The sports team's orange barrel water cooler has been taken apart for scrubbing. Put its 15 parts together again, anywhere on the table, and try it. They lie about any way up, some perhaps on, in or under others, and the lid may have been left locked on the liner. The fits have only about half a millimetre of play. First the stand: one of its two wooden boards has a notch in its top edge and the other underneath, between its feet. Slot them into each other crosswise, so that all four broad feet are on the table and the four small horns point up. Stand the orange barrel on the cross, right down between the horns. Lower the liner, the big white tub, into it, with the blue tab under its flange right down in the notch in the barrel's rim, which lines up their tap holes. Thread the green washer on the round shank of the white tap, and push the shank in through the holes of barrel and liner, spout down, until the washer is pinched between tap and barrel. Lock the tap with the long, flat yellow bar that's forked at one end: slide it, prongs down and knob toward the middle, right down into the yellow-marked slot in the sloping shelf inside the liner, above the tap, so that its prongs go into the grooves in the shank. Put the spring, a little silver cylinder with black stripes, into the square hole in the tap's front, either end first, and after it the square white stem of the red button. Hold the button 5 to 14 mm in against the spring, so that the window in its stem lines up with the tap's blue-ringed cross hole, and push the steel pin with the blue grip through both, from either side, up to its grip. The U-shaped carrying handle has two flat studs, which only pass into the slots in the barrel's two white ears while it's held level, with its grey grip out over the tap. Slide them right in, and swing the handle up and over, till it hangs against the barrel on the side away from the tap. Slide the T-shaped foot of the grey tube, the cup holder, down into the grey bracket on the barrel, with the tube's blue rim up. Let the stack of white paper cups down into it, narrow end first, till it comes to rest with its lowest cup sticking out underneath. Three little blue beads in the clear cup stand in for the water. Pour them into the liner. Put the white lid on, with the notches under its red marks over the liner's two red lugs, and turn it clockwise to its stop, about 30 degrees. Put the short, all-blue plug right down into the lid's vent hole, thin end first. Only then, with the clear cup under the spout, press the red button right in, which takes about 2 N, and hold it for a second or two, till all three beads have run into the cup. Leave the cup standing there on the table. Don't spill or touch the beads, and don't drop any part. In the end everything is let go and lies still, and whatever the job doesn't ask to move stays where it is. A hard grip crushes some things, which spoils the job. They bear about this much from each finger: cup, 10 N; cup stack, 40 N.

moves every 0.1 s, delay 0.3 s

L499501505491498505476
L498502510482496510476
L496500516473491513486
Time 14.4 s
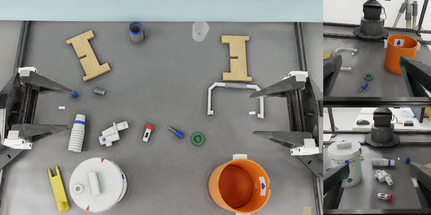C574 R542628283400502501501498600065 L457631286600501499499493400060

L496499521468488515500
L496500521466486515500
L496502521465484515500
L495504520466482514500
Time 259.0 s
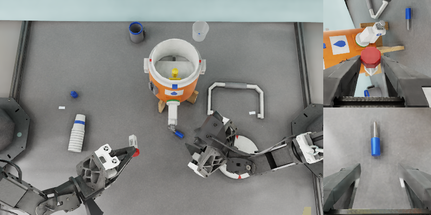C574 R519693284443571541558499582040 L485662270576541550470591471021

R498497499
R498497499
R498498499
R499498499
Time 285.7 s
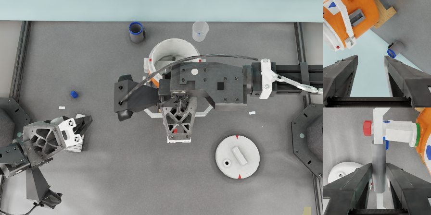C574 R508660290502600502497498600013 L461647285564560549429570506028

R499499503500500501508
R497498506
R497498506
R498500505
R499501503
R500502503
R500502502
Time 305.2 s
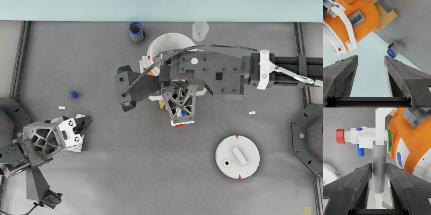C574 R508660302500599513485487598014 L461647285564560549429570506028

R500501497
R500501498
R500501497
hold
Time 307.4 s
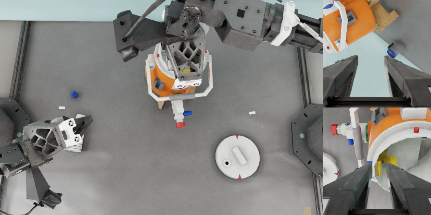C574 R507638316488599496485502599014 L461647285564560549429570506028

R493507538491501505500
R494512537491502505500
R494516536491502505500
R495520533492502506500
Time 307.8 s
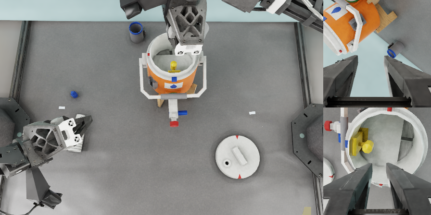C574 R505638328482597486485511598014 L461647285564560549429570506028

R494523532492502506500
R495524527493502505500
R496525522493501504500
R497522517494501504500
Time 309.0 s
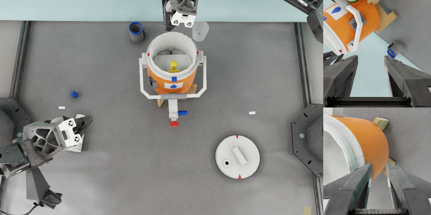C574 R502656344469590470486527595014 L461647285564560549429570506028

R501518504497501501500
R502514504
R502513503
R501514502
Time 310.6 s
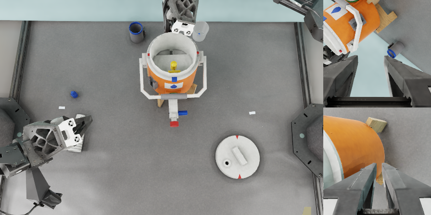C574 R502664344467588467487531594000 L461647285564560549429570506028

R501500502
hold
hold
hold
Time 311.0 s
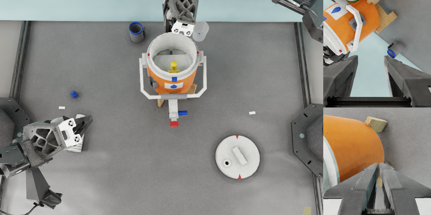C574 R503665344467588466487532594000 L461647285564560549429570506028

R504488505501500500523
R508477509501500500523
R502462510510501501515
R494450508520502503500
R482441495530501505500
R476440482536500505500
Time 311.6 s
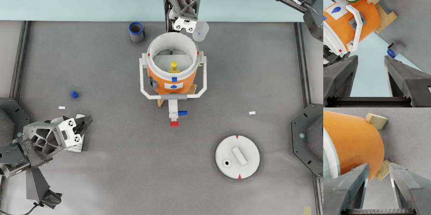C574 R505660347469590470488527595023 L461647285564560549429570506028

R475445464539500505500
R480453454539501505500
R489465445539501504500
R495474442539500504500
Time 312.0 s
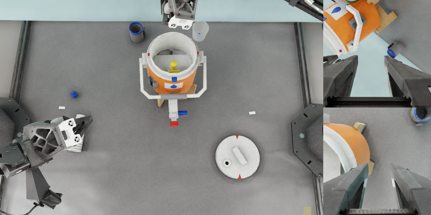C574 R497643341465593509490486599023 L461647285564560549429570506028

R503490441538500504500
R509501442537500504500
R517514449534499503500
R521522453532499503500
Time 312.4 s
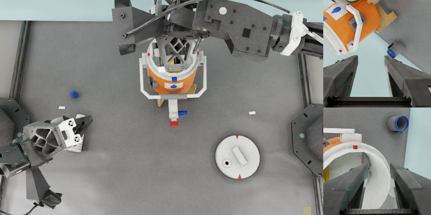C574 R496638322463582545493450586023 L461647285564560549429570506028

R526531462530499502500
R529535467528499502500
R528540474525499501500
R528544479522499501500
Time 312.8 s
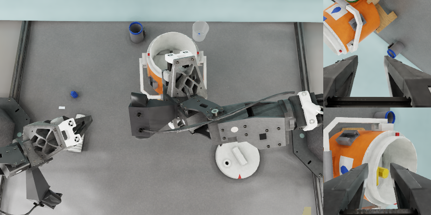C574 R503646305462559571496422562023 L461647285564560549429570506028

R519537492517499500500
R510528501513499500500
R503515506508499501500
R500507504505499500500
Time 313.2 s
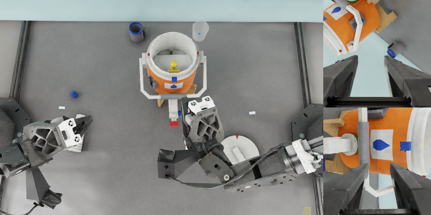C574 R513660296461540583498409542023 L461647285564560549429570506028

R500502503503499501500
R500501503
R499501503
R499500502
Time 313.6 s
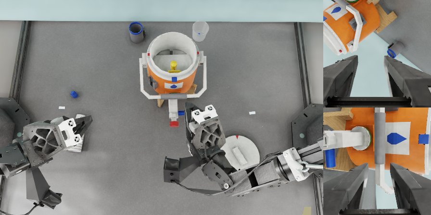C574 R514664297461536585497407538023 L461647285564560549429570506028

R500501502
hold
hold
hold
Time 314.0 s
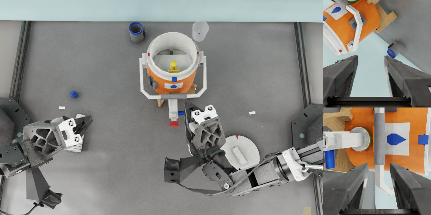C574 R513664297460534585498407536023 L461647285564560549429570506028

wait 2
R497503507
R494505512
R494506515
R496504510
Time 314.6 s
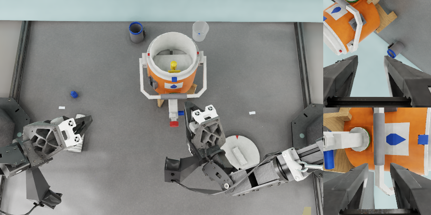C574 R513664299460533585498407536023 L461647285564560549429570506028

R496504507
R495504505
R495503506
R496503507
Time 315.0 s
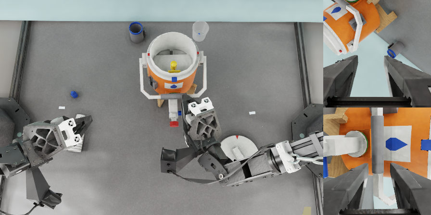C574 R511666303460533586498407536023 L461647285564560549429570506028

R496502505
R496502504
R495502505
R496501503
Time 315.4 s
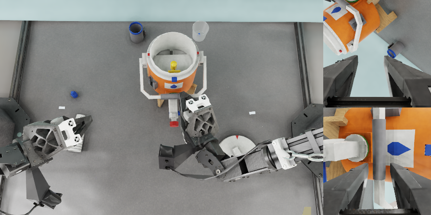C574 R511667306461534586498407536023 L461647285564560549429570506028

R497500501
R497499498
R497498498
R498499498
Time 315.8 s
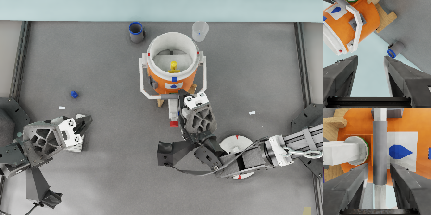C574 R510668307461534586497407535023 L461647285564560549429570506028

R498498498
R497498498
R498498498
R498499498
R499499499
R499499499
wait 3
R500499499500500500495
R500499499500500500495
R500500499500500500495
R500500500500500500495
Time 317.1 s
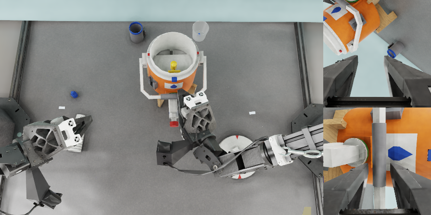C574 R510668307460534585498407536020 L461647285564560549429570506028

R501500501500501500495
R500500501500501500495
R500500501500500500495
R501500501501500500495
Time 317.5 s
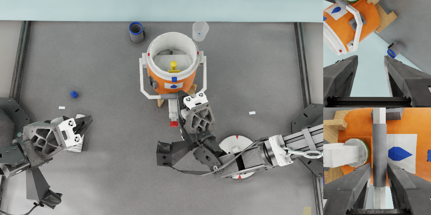C574 R510668306460534585498407536013 L461647285564560549429570506028

R501500501501500500495
R500500501501500500495
R500500500500500500508
hold
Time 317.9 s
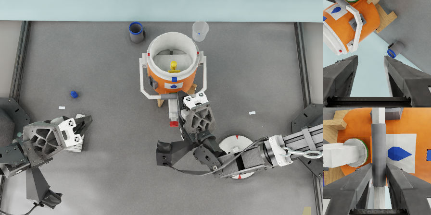C574 R510667306461534585498407536012 L461647285564560549429570506028

hold
hold
R500495499493500499500
R499489498484500499500
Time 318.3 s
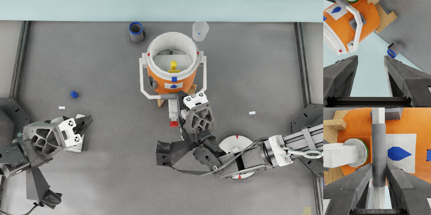C574 R510667306461534585498407536012 L461647285564560549429570506028

R498483497478500501500
R498481497475500501500
R498481498475501501500
R498479498474501502500
R497479499474501502500
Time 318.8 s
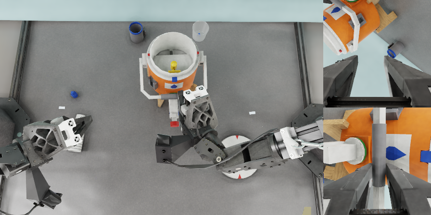C574 R510664305461551577495416554012 L461647285564560549429570506028

R497478500474501503500
R497478502475502503500
R497479504475502502500
R497478505474502503500
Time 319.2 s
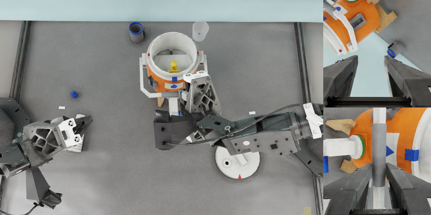C574 R510659304463572559494435576012 L461647285564560549429570506028

R496476507474502503500
R496476508476502503500
R496477510478502503500
R496482508486502503500
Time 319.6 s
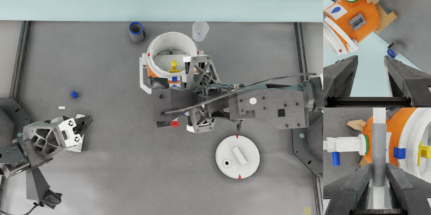C574 R510653305465587536494460591012 L461647285564560549429570506028

R496488506493502503500
R495492504497501503500
R495494502499500503500
R495493502499500504500
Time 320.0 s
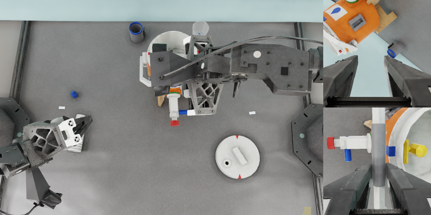C574 R510649307466592520496477597012 L461647285564560549429570506028

R495493502499500504500
R496494502
R497495502
R497496502
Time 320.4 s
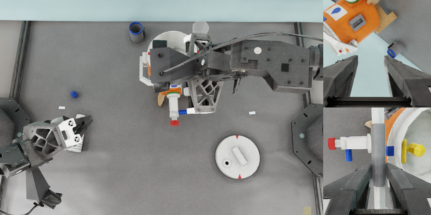C574 R510649307465592519497478598012 L461647285564560549429570506028

R499497501
R500497500
hold
hold
